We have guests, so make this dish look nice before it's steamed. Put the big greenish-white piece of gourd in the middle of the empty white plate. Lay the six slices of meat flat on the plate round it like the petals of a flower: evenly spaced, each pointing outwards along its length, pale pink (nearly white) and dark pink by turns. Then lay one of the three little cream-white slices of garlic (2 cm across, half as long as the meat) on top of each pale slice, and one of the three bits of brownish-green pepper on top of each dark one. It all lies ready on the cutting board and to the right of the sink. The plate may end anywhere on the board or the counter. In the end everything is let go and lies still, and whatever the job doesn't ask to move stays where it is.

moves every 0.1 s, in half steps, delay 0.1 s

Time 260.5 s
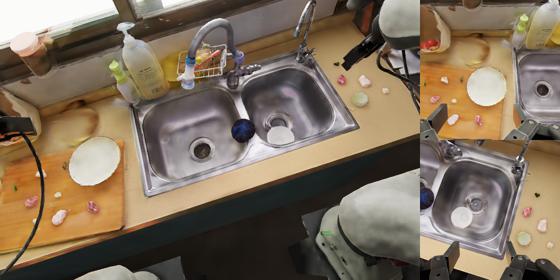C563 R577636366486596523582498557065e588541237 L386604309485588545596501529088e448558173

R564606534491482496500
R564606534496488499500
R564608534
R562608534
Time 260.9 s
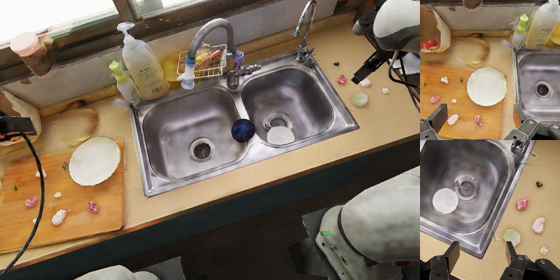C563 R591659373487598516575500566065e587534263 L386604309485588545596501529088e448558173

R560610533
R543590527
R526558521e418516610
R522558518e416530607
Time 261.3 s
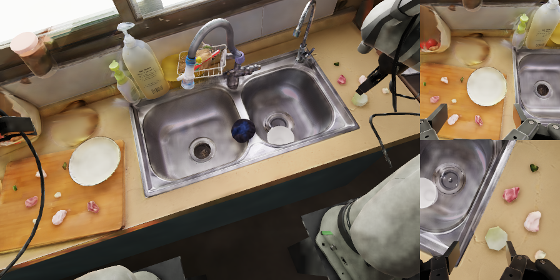C563 R601679377487598515575500566065e577534290 L386604309485588545596501529088e448558173

R516540510
R509544506
R496540507
R501536502
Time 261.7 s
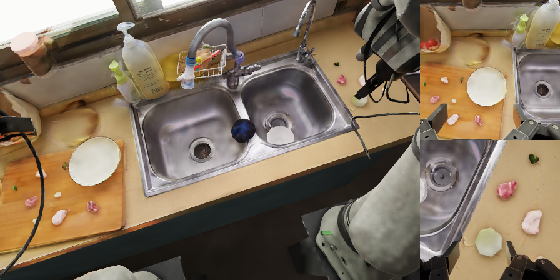C563 R603688379486598516575500566065e565539305 L386604309485588545596501529088e448558173

R503524503
R495502505
R500500500
hold
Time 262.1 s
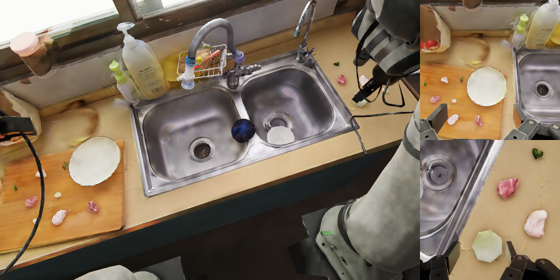C563 R604692379487598516575500566065e563542310 L386604309485588545596501529088e448558173

hold
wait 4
R502502500
R504506501500502500500
R506510501
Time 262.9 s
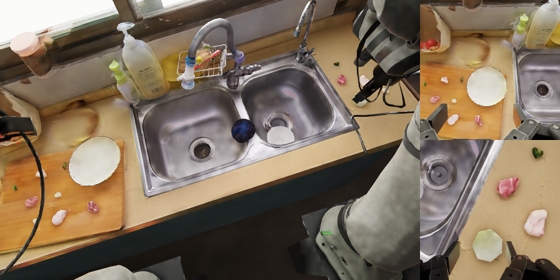C563 R604692379486598516576500565065e563542311 L386604309485588545596501529088e448558173

R507514504
R505514503498502500500
R503514503
R502514500
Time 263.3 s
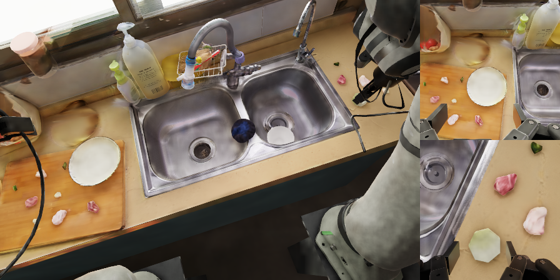C563 R605695379486598516576500565065e563543313 L386604309485588545596501529088e448558173

R502514500
R504514501
R501514502
R501512502
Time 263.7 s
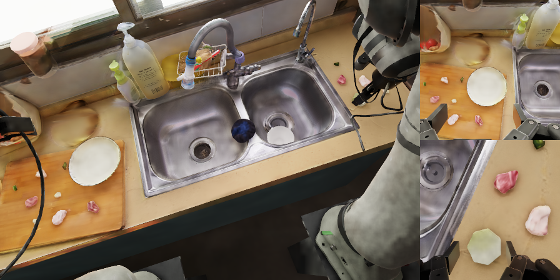C563 R605697379486598516576500565065e562545315 L386604309485588545596501529088e448558173

R501512502
R501512502
R502514500
R502516500
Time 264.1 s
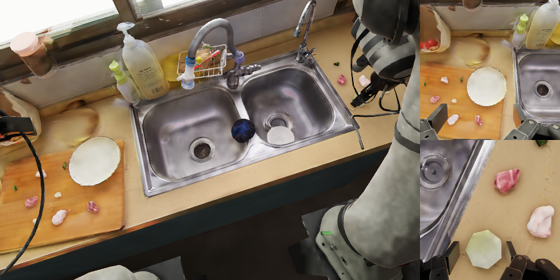C563 R605700379486598516576500565065e562546317 L386604309485588545596501529088e448558173

R503514503
R503514503
R501514502
R501514502
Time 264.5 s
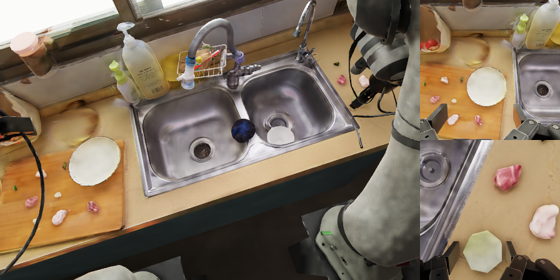C563 R605702380486598516576500565065e561548320 L386604309485588545596501529088e448558173

R500518498
R500500500500500500500
R500500500
hold
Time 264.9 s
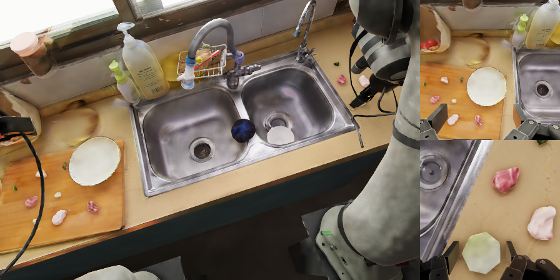C563 R605702380486598517576500565065e562548319 L386604309485588545596501529088e448558173

hold
hold
R502494500499500498460 L490500498499492496460
R502488500499500498460 L478500497498486491460
R498490500498500500460 L444508492493466480461
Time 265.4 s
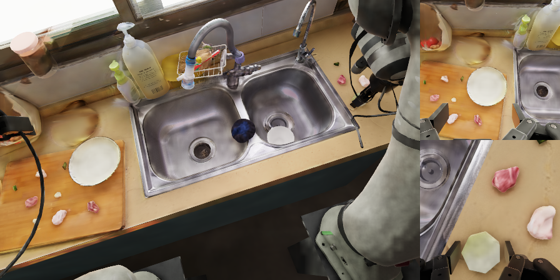C563 R605701380487598516576499565052e561548319 L384604309485589544594499534076e448554177

R499496498498500500460 L420516491489446469471
R499488496498500500460 L396552489485434468480
R494474499500500500460 L394582488485428468490
R465442493500498500460 L392616488485424470500
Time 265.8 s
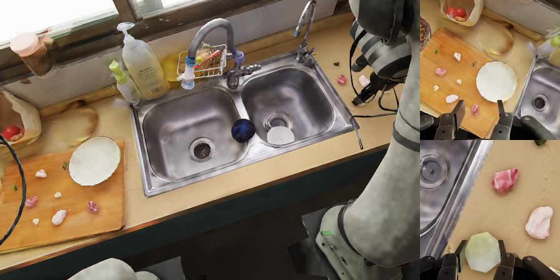C563 R605699380487598516576500565044e562546316 L367612306489594531570485570047e446544191

R437420487 L389626491484424471500
R396428479500498498490 L389630491483424477500
R377452472500496498490 L387630491482422481500
R373482465499496498490 L393626490481424485500
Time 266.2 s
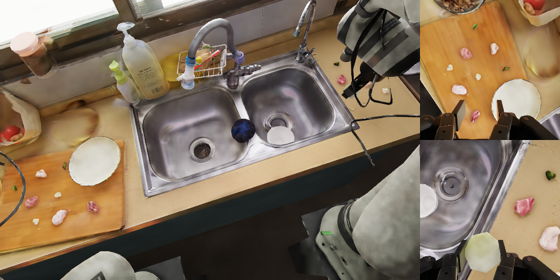C563 R589685378486598516575500566044e566536299 L344640302495599515516486598046e430532220

R370494466500496498490 L397628491481428487500
R375500463500496498490 L424628498485450492500
R371502462500496498490 L449630498488468497500
R370500460500496500490 L480618499496484499500
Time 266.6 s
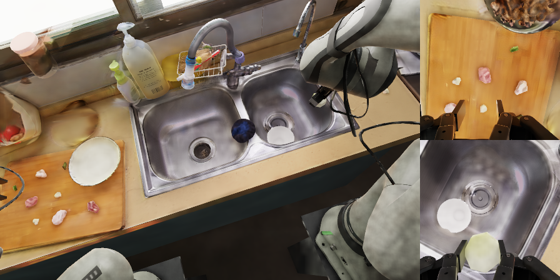C563 R561684371487598515572499569044e572533288 L326668300500600501470499595046e406535243

R372500458502496500490 L492608500
R371500454502496499490 L497570503
R372500452502496499490 L498540501
R372500452500496500490 L500510502
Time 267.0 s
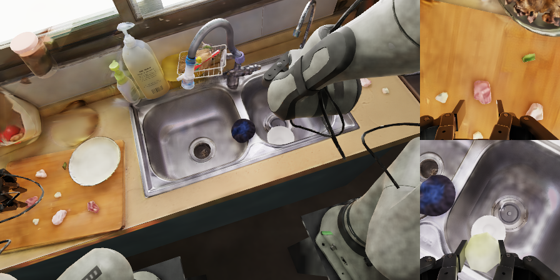C563 R534684362486598515570498572044e568533286 L324687300500600500466500594046e395541253

R375502455500496500490
R371502456500496500490
R373502456500496498490
R373500456500496498490
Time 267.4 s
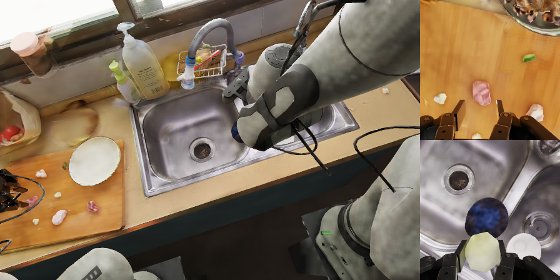C563 R506684351485598515567499574044e559533285 L324688300500600500466500594046e395541254

R373500456500496500490
R370502458500496500490
R372504460498496500490
R371502464499496498490
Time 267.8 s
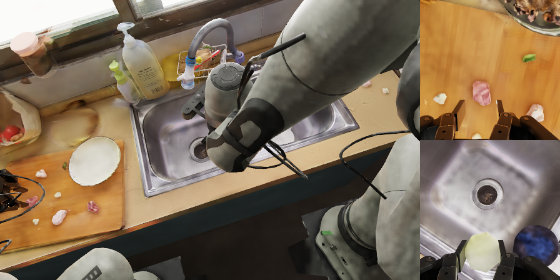C563 R479684342485598514564499577044e547536285 L324688300500600500466500594046e395542254

R368500466500496500490
R367502470500496500490e438528509
R369504472500496500490e437534513
R368502482500496498490
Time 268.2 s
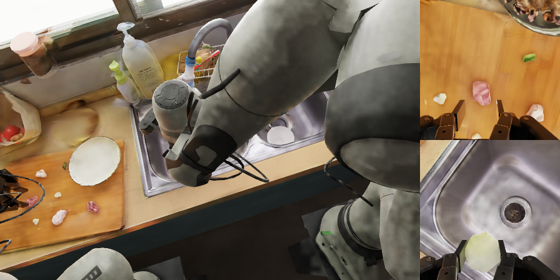C563 R451684334484598514561499579044e534541285 L324688300500600500466500594046e395542254

R363500481500494498490
R359502480
R362502493498496500490
R360500501
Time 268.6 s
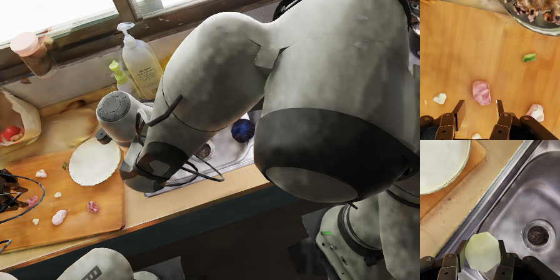C563 R422684329484598513558499581044e519551287 L324688300500600500466500594046e395542254

R356500500498494500490
R356504506
R357510512500496500490
R381518516500496500490
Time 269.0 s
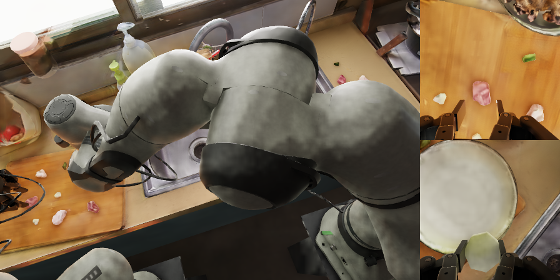C563 R389685330483598512555500583044e504570290 L324688300500600500466500594046e395542254

R404524514
R449520508
R476510506
R498502501
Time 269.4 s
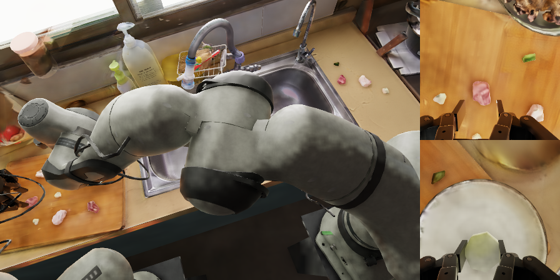C563 R377690332483598512554499584044e496586292 L324688300500600500466500594046e395542254

hold
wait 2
R497502495
R493506494498498500490
R493510496
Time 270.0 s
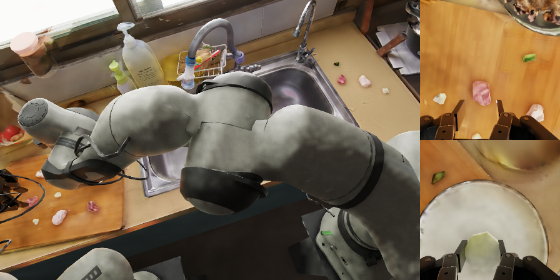C563 R376690331483598511554500584044e495587292 L324688300500600500466500594046e395542254

R492512498
R495512497
R497512497
R498512500
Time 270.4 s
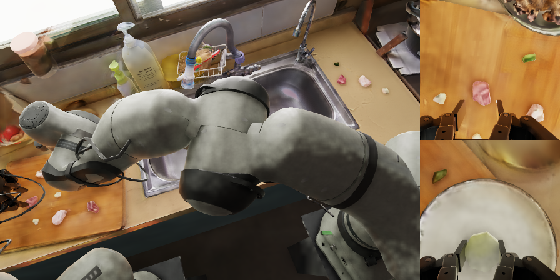C563 R375693331483598510554500584044e495589292 L324688300500600500466500594046e395542254

R498510501
R498510501
R498510501
R498512501
